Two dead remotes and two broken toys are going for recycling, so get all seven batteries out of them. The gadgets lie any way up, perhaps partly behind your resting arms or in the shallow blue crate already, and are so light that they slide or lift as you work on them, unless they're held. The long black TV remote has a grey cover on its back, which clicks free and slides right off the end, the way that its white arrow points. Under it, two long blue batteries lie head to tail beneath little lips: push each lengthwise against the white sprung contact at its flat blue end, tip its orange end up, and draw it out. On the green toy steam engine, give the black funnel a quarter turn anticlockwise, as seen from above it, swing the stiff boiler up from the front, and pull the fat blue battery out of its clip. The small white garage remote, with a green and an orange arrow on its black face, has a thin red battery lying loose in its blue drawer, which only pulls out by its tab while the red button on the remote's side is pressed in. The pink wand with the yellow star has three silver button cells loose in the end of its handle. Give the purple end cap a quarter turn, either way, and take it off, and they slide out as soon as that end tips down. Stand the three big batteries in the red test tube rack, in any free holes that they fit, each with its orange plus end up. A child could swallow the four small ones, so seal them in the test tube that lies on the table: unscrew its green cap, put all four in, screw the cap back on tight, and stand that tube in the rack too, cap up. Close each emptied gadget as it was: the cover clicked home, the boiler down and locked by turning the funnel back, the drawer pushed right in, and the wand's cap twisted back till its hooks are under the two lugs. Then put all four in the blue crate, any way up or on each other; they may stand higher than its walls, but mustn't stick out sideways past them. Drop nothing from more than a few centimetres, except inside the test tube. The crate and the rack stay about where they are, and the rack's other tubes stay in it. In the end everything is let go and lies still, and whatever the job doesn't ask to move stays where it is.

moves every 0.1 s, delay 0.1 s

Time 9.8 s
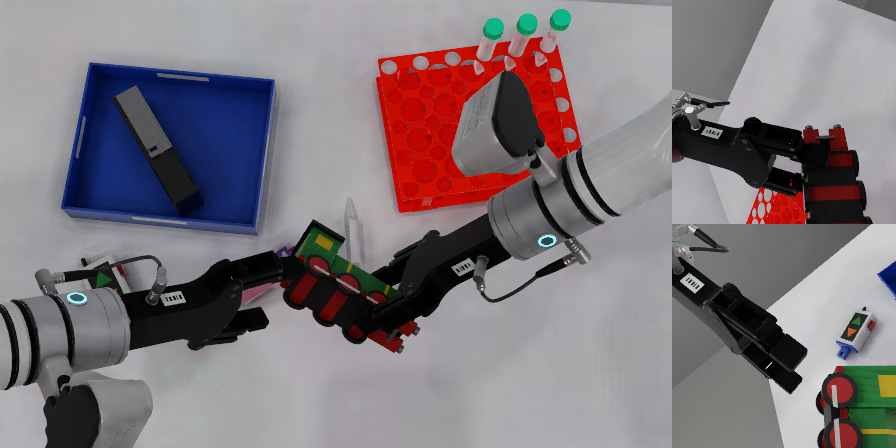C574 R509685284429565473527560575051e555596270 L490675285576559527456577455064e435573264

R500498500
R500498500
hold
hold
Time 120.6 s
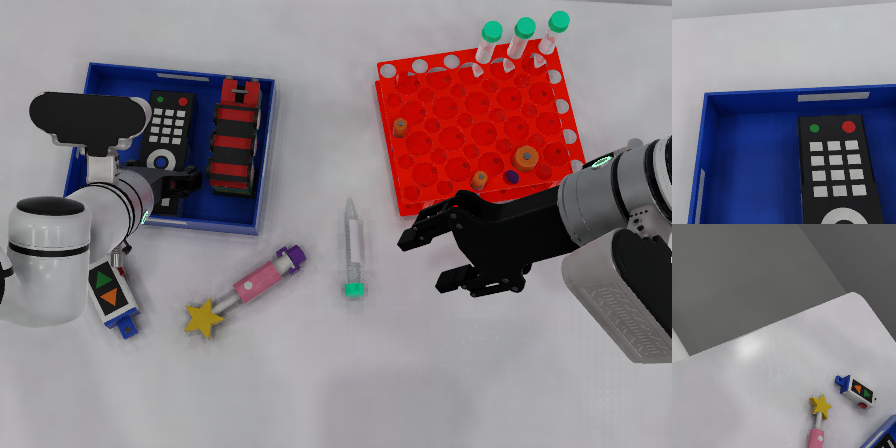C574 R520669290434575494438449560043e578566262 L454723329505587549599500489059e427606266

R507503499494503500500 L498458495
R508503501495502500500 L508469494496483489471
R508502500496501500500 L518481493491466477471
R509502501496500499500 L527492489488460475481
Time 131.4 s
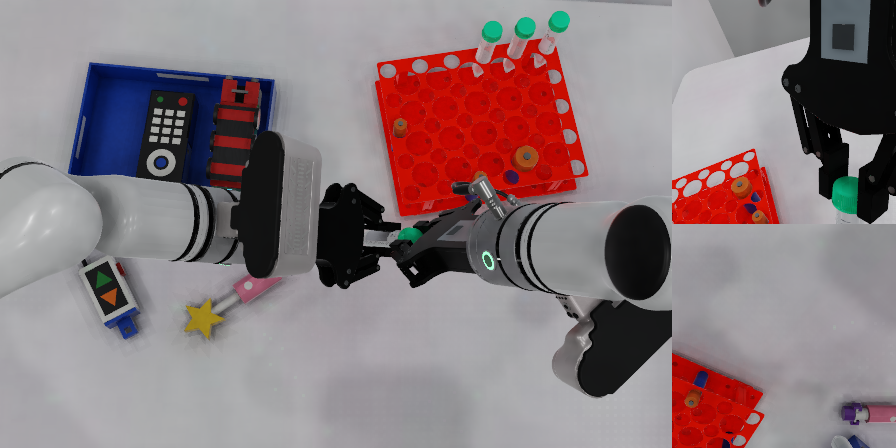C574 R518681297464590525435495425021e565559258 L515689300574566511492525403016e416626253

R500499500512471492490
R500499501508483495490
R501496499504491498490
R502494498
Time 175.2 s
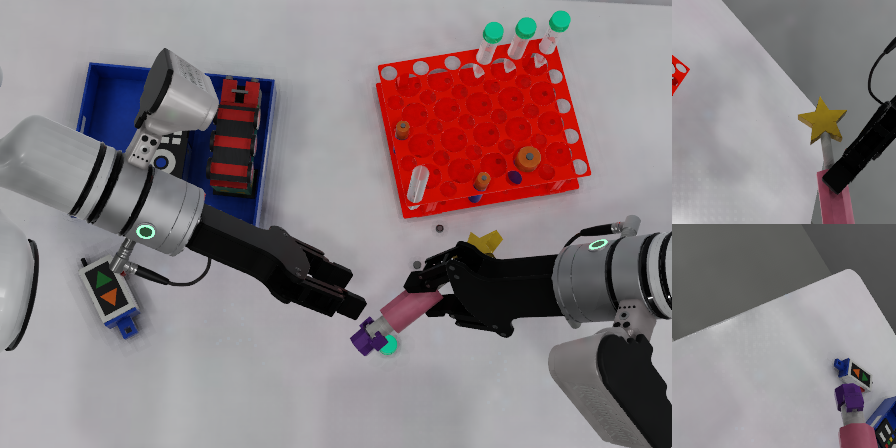C574 R518679285433573508441440553024e590570260 L505674284583548472523424439041e453600271

R498499500
hold
hold
hold
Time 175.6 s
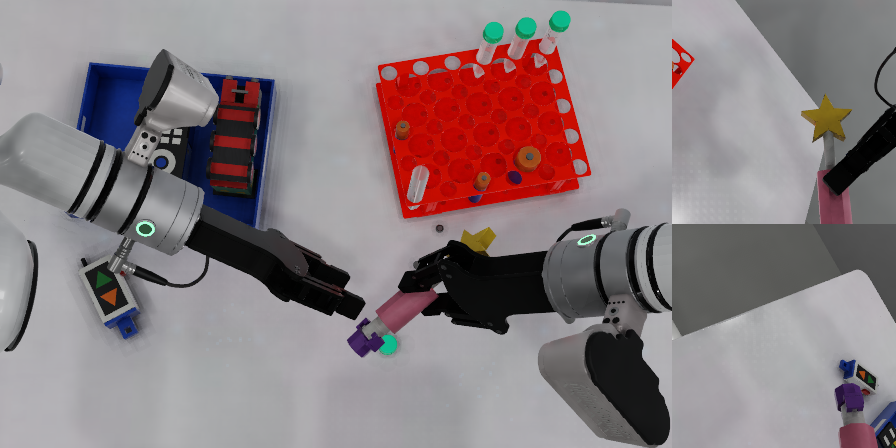C574 R518679285433574508439440552024e588569261 L505674284583548471523424440041e453601271

hold
L503501499
L505503498
L511506497
L514507496
L512506496
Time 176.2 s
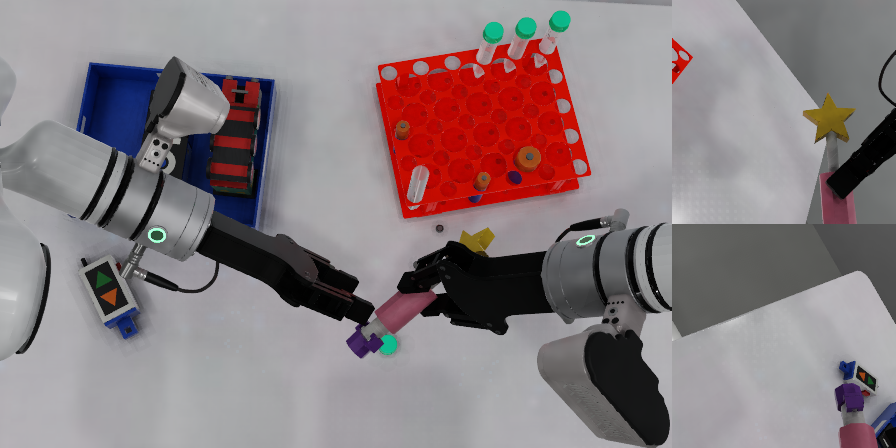C574 R518679285433574507439440552024e588569261 L508676283583548471523424440041e455601271

L510505497
L509504498
L509504498
L508504498
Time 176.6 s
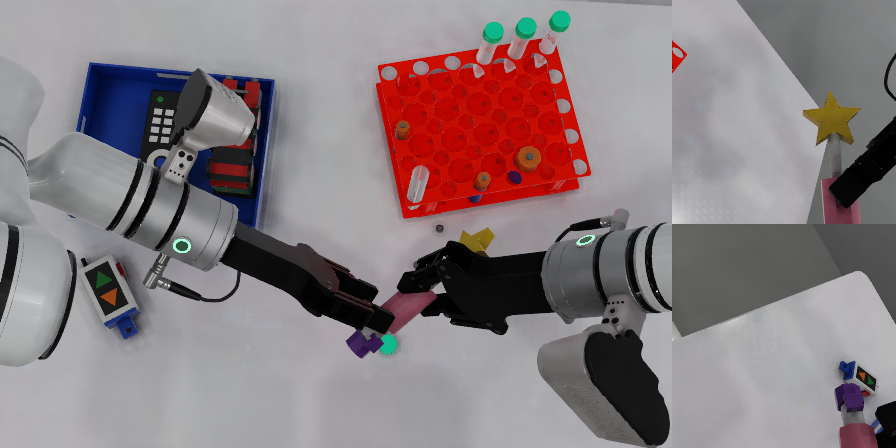C574 R518679285433574507439440552024e588569261 L511678281583548471523424440041e458602271

L507504498
L504502499
L504502499
L506502499
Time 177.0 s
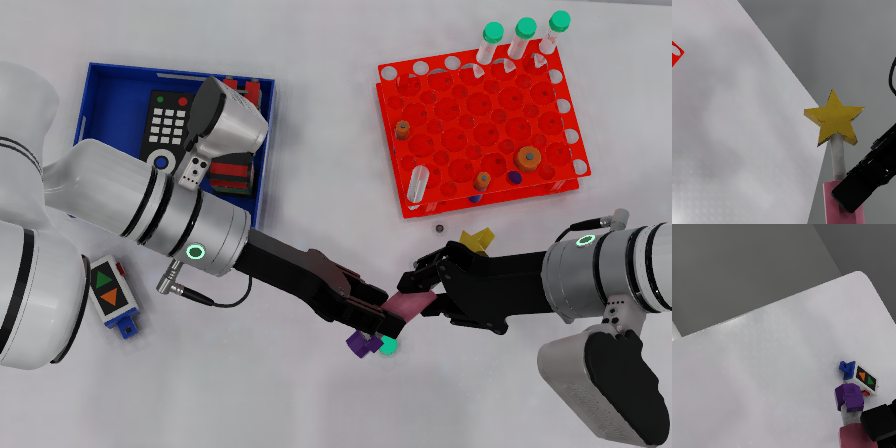C574 R518679285433574507439440552024e588569261 L513679281583548471523424440041e459602271

L505502499500500500460
L502501500500500500460
L500500501500500500471
L500500501500500500477
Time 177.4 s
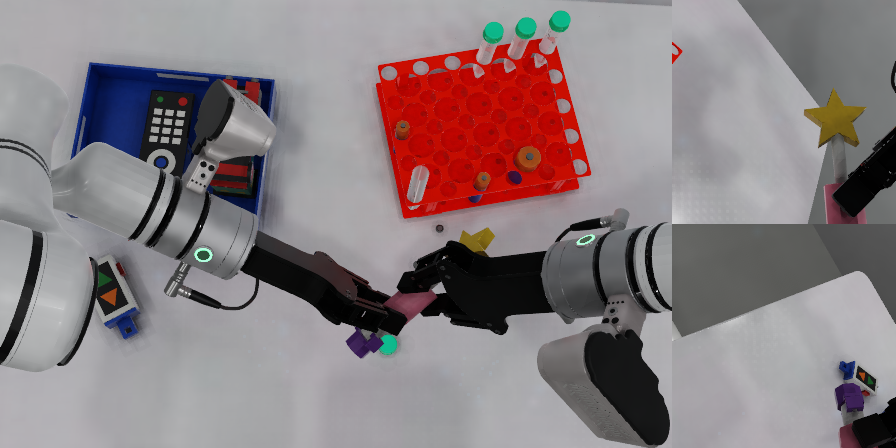C574 R518679285433574508439440552024e588569261 L514679281583548471523424440023e460602271

L500500500500500500477
L500500500500500500477
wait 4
R499500499500500500515
R499500499500500500515
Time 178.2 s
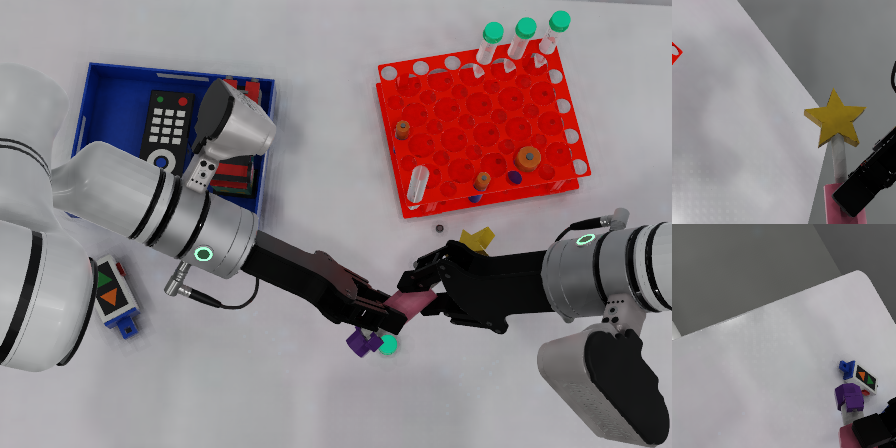C574 R518679285433574508439440552024e588569261 L514679280583548471523424440023e460602271

R500500500500500500513
hold
hold
hold
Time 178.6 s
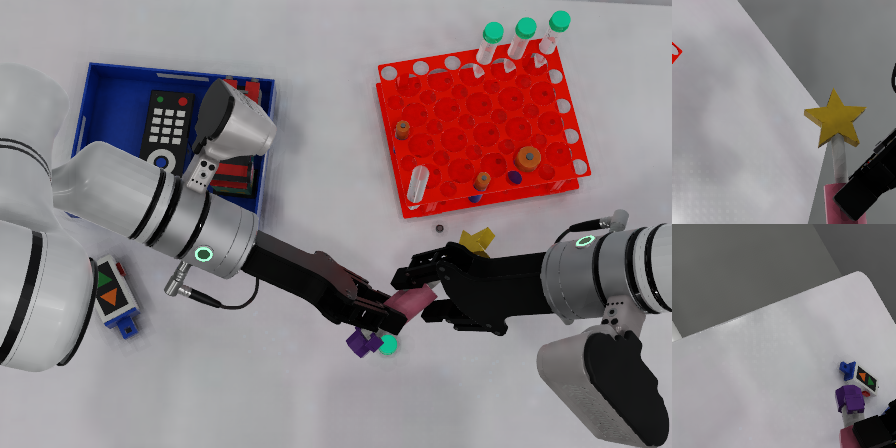C574 R518679285433574507439440552037e588569261 L514679280583548471523424440023e460602271

hold
R503496500
R507492500
R515483498
R522476497
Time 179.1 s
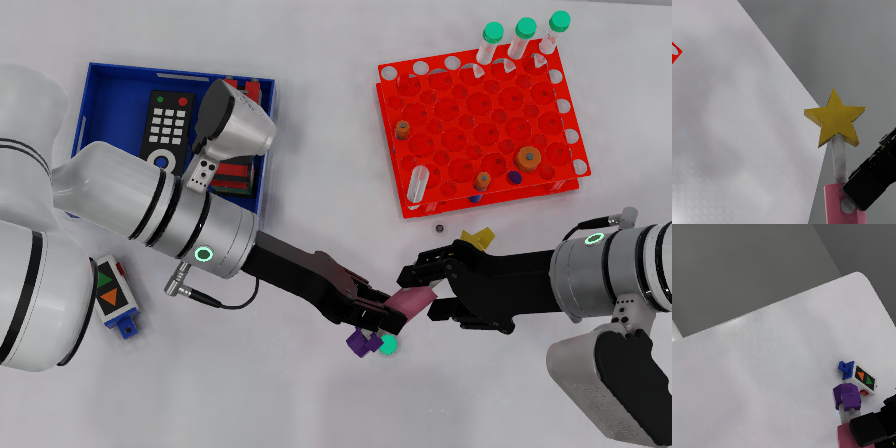C574 R521675284433574507439440553037e589566259 L514679280583548471523424440023e460602271

R514483499 L494503504501498503490
R504494501 L488505508501497505490
L473511518502493511490
L461517526502490516490
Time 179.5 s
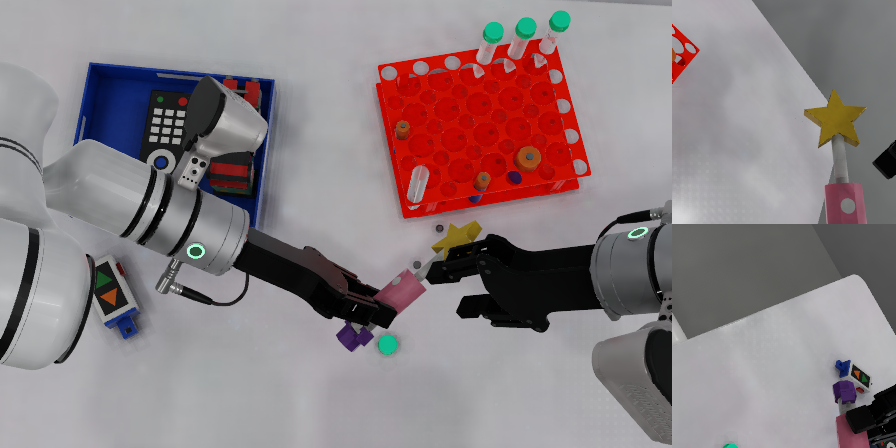C574 R524671284433574508439440552037e590562256 L509682284580555476532427440023e460600271

L452520531503488519490
L450520532504487519490
L448520533504486519490
L449519534504486519490
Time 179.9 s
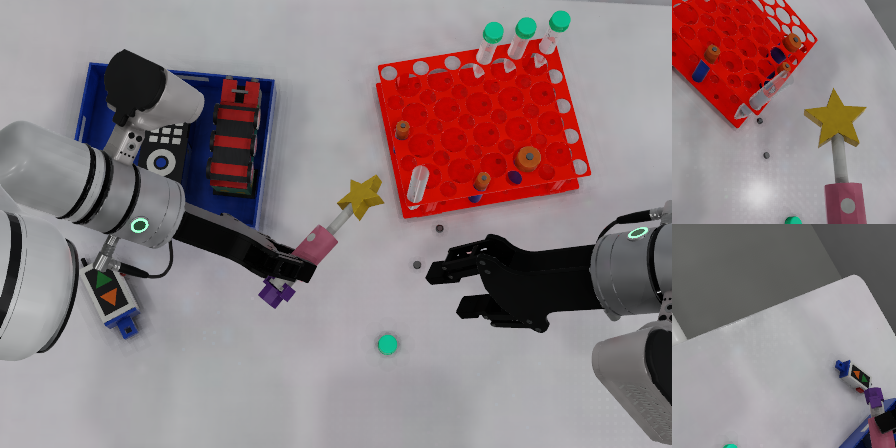C574 R524671284433574508439440552037e590562256 L489691297565576493561442446023e459595271

L449519534504486518490
L449519533505486517490
L449519532506485517490
L449520532506484517490
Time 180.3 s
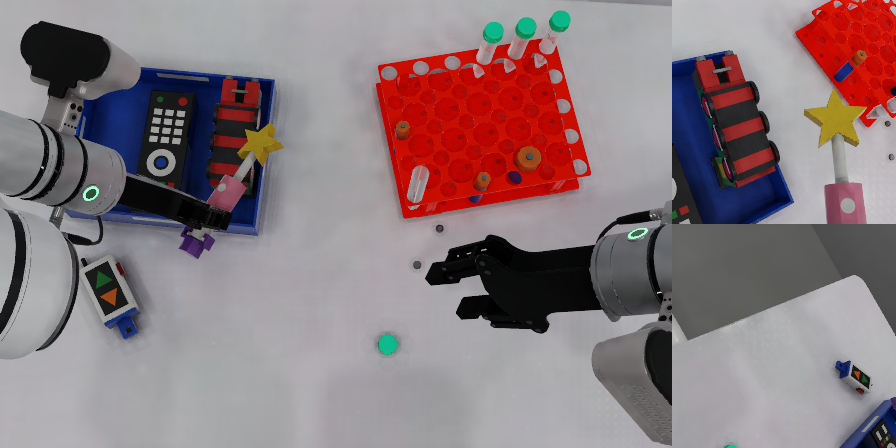C574 R524671284433574508439440552037e590562256 L467699311544589510584464459023e460595271

L450521532507485517490
L449522531507485517490
L451523527507484516490
L455523526508485515490
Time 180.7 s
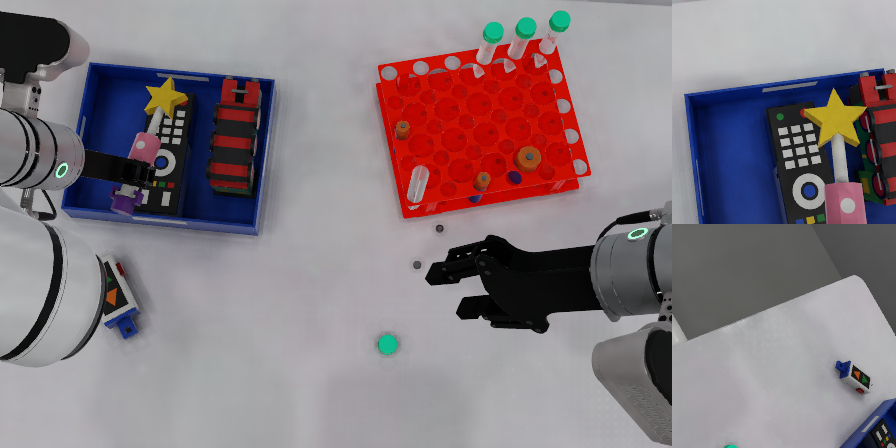C574 R524671284433574508439440552037e590562256 L447707325517595528597489478023e463598270

L469519518506489511490
L481514510504493507490
L492507504501497503490
L497502500
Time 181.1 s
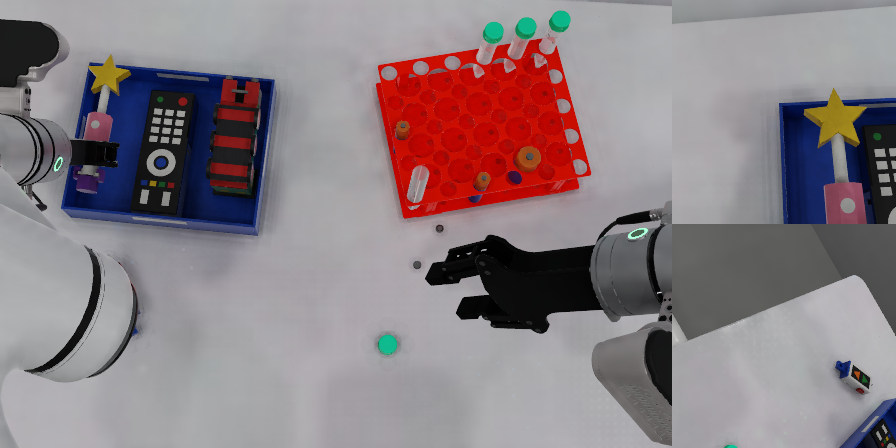C574 R524671284433574508439440552037e590562256 L438712330504594535599500490023e465603270

hold
hold
hold
L499504499
L500508499
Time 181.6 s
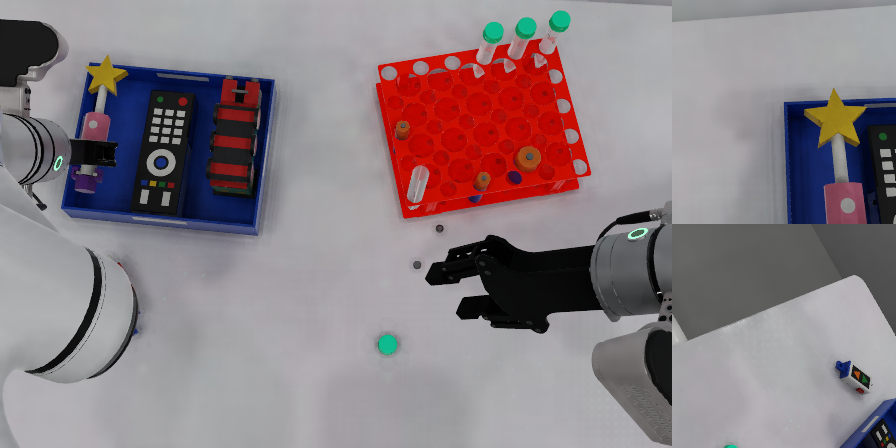C574 R524671284433574508439440552037e590562256 L438713330504594535599500489023e464605270

L500518499
L501523499
L501519498499500500490
L500515498
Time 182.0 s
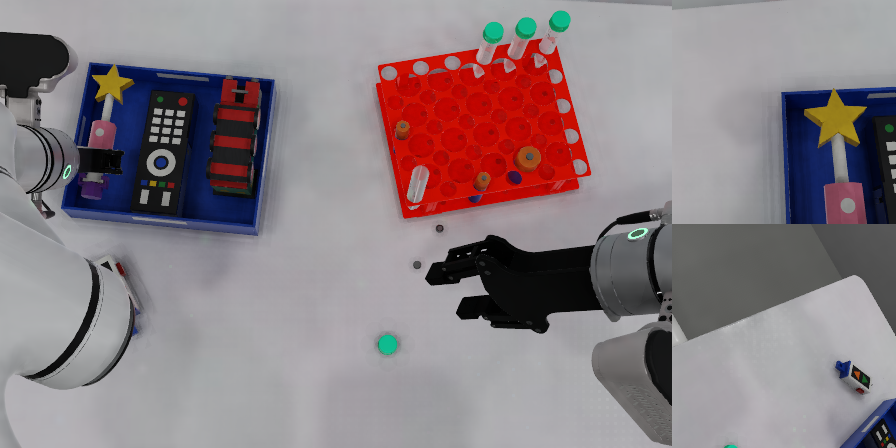C574 R524671284433574508439440552037e590562256 L438720330504594534599500489023e463609269

L499514500
L499514499
L499511499
L498509499
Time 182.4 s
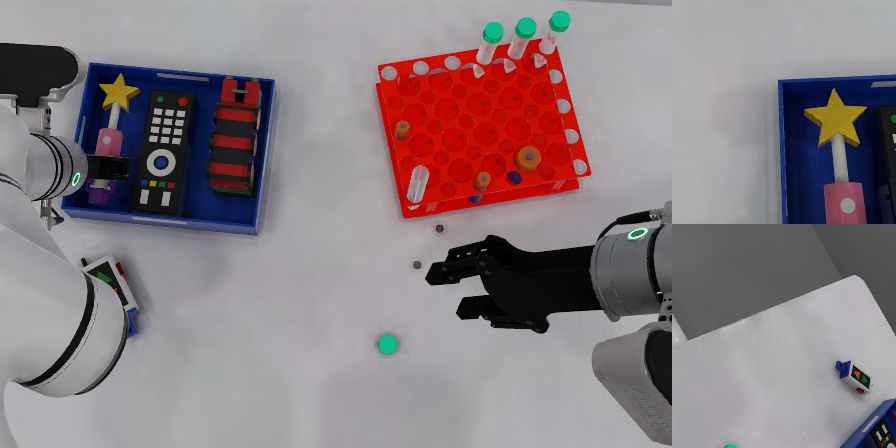C574 R524671284433574508439440552037e590562256 L438724330504594534599500489024e461613269

L498507499
L499507499
L499507500
L499507499
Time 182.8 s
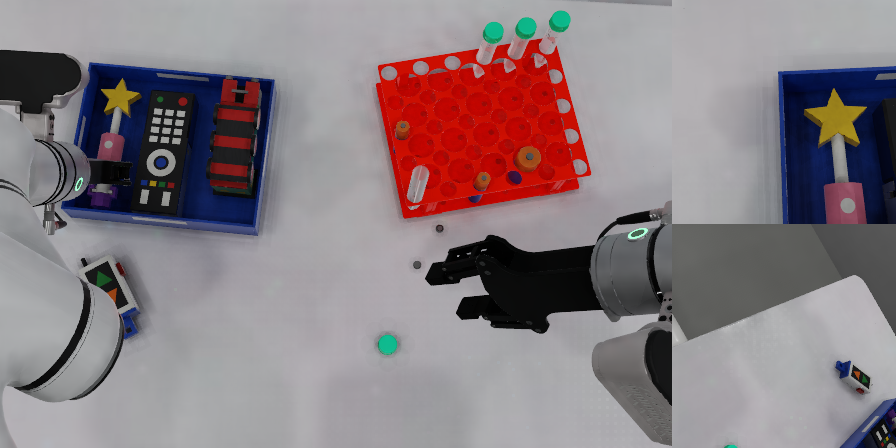C574 R524671284433574508439440552037e590562256 L438727330504594534599500489024e460615269

L499504499500501501514
L499502500500501501509
L499501501500500501507
hold
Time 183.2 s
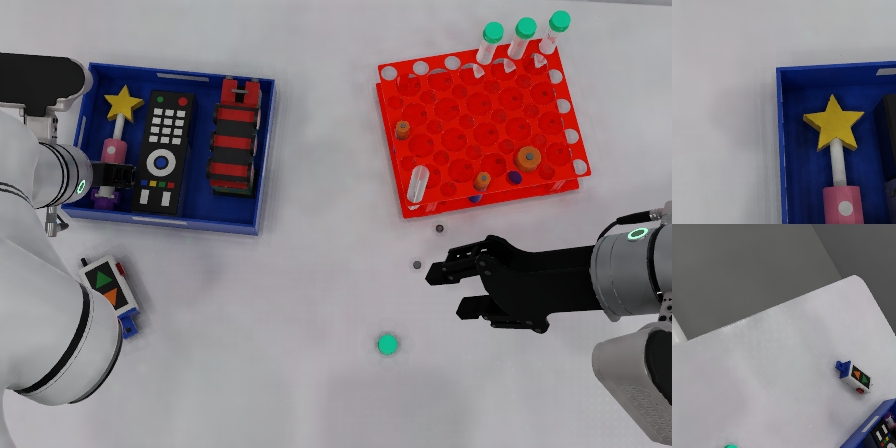C574 R524671284433574508439440552037e590562256 L438728330503594534599501489032e460616268

hold
hold
hold
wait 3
R501506503497503498478 L500495500
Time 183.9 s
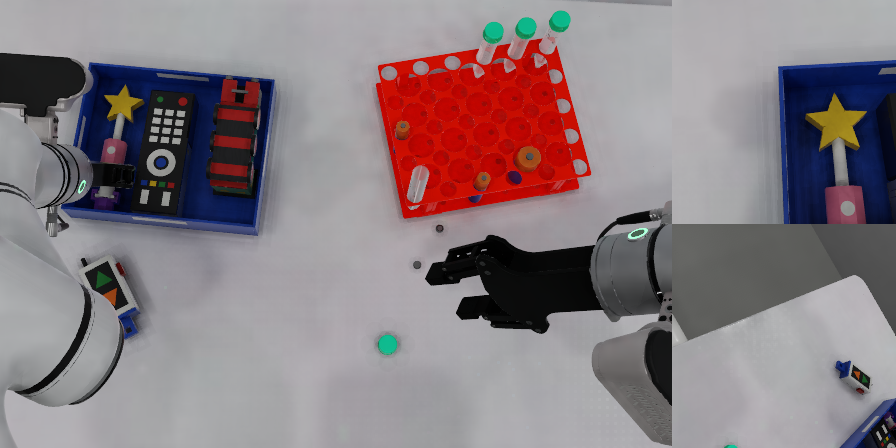C574 R524671284433574508439440552037e589563257 L438728330503594534599501489032e460615268

R501513505494507497478 L500491500
R499528512488516493486 L501479499
R500541517482523489500 L502470498
R499550520481527487500 L502461499
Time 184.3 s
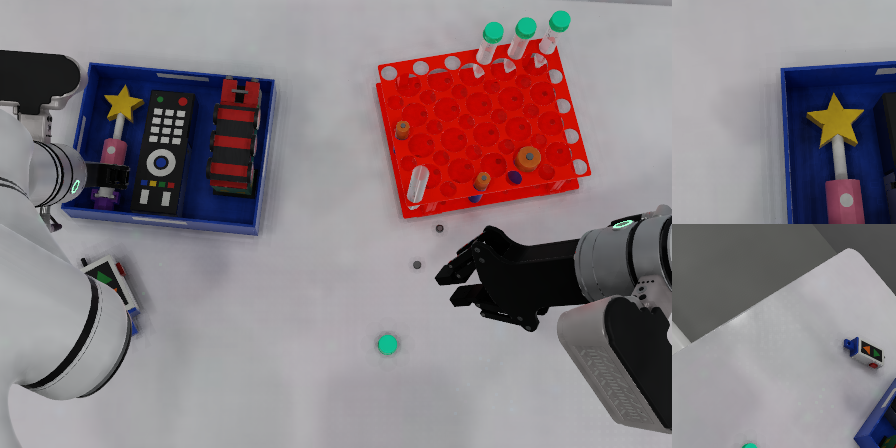C574 R525682288442581508450457576017e580567261 L437722328502594533599502488032e463610269

R499554520480530486500 L502457498
R499557520482532485500 L502472500
R497557520484532485500 L503489503
R496553516487531486500 L502499500
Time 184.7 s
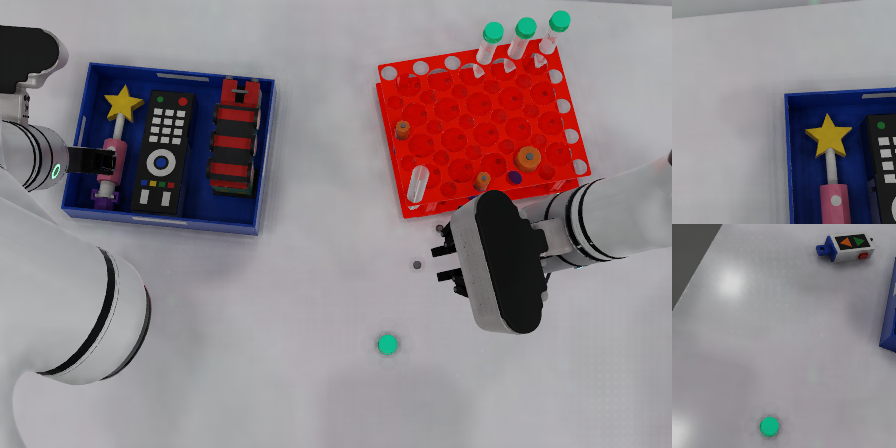C574 R527704298464593507492489599017e557580267 L437711328502594534599502489032e467602269

R496550514489529487500
R495536507493520491500
R495525502496511494500 L502499501
R498512499498505497500
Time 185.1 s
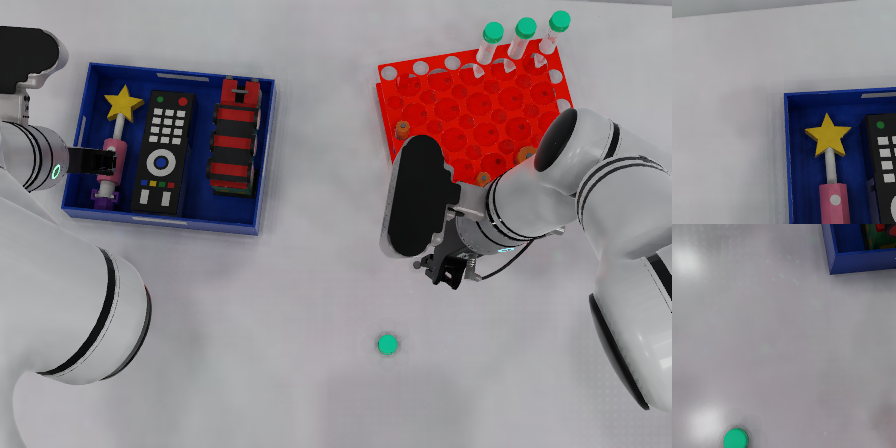C574 R526719303479598506525500597017e542594266 L437711328502594534599502489032e467602269

R499504500
hold
hold
hold
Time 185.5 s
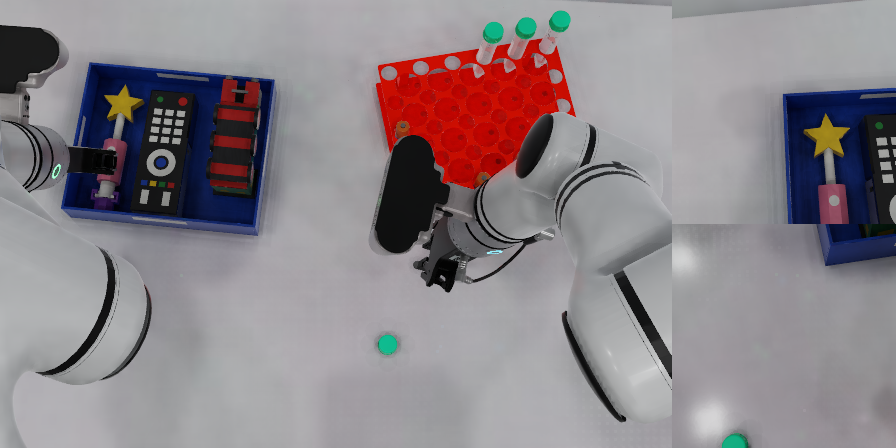C574 R526720303480598505525500597017e540598265 L437711328502594534599502489032e467602269

R499503501
R498507501
R497515501
R496520502500501501500
R497517500
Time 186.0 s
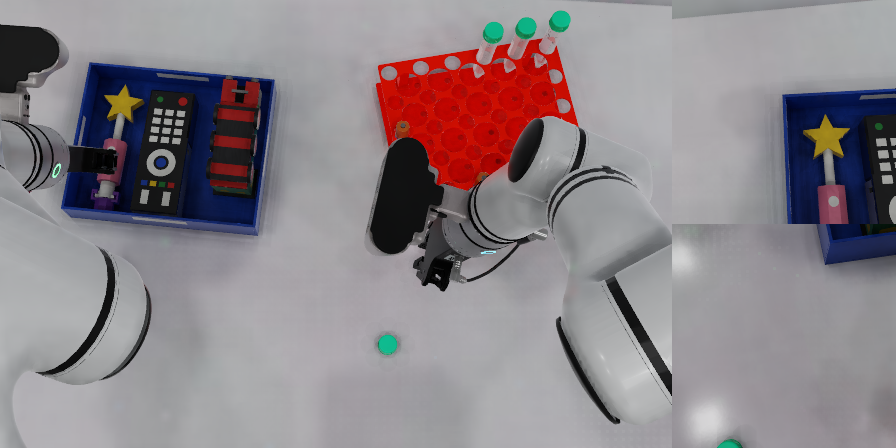C574 R524724304480598506525499597017e540602265 L438711328502594534599501489032e467602269

R499514500
R498512501
R498511500
R498509499
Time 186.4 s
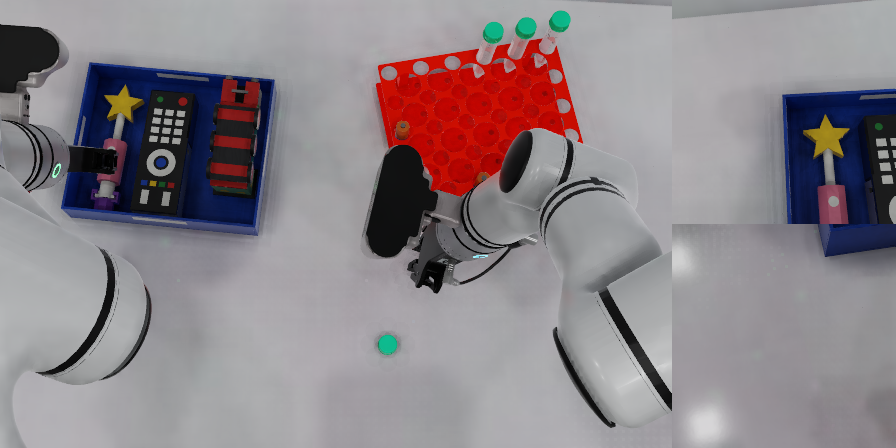C574 R523729304480598506526499597017e541607265 L438711328502594534599501489032e467602269

R498508499
R499506499
R499507499
R499507500
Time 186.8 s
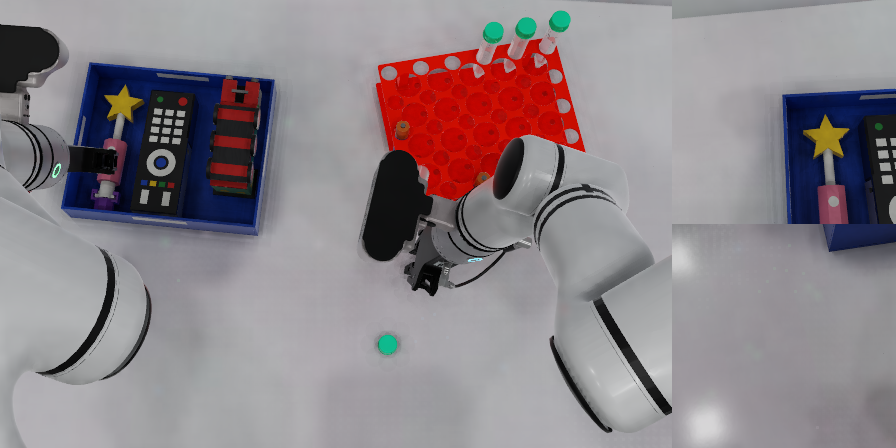C574 R523732304480598506526499597017e542610265 L438711328502594534599501489032e467602269

R499506499
R499503499499500500483
R500502499500500500483
R500501499500499500493e504499502
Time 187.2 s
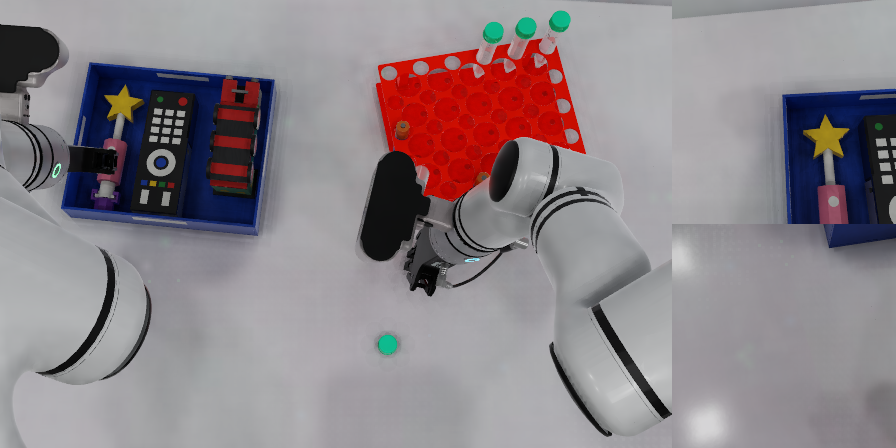C574 R523733304480598506525500597008e542612265 L438711328502594534599501489032e467602269

R500500500500500500493e504499502
R500500500500501501493
hold
hold
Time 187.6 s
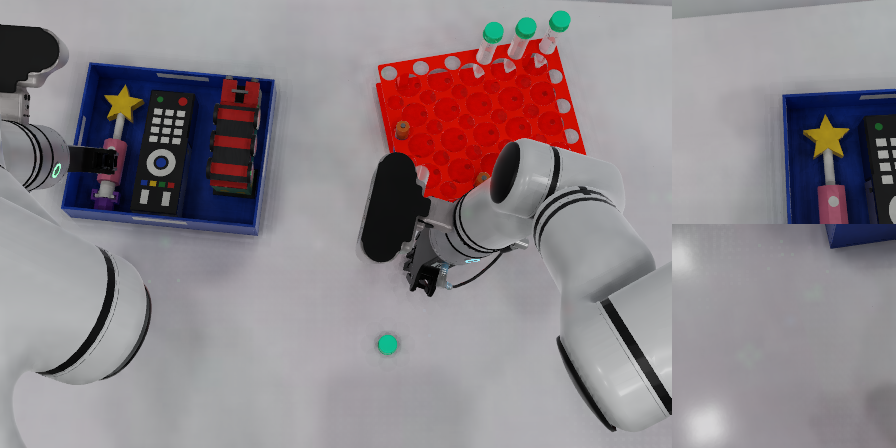C574 R523733304479598506526500597008e543612265 L438711328502594534599501489032e467602269

hold
hold
R500497499 L504495494499509496500
R500493499 L507489488497517493500
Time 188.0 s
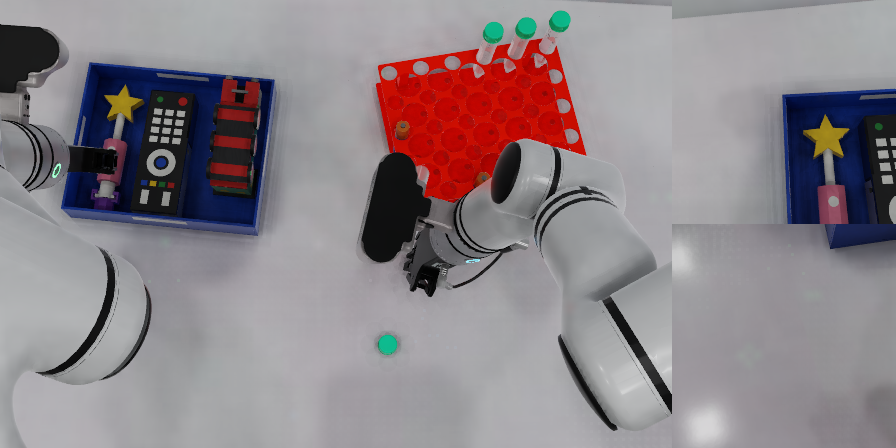C574 R523733304479598506526500597008e543610265 L439710327507594533598499482032e464601270

R499482501 L509482482496520489500
R498473504 L513477479496524487500
R490456505497504510493 L522469475497527485500
R482443504492509519493 L529462471498529483500
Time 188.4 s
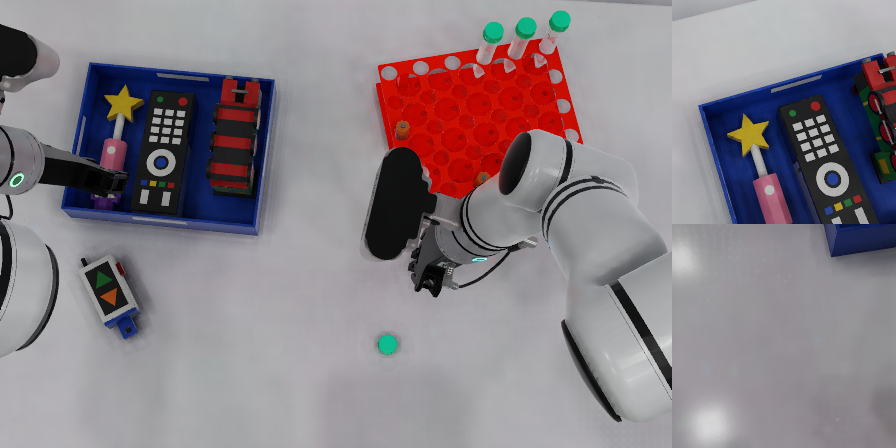C574 R522723302475597503527504596008e545603267 L447701318533592520584481449032e454597271

R483437516491516519493 L529465475500523484500
R485439523490518516493 L524470480501516487500
R493454533493522504493 L516481487500509492500
R503469539496526491493 L510489493500505495500
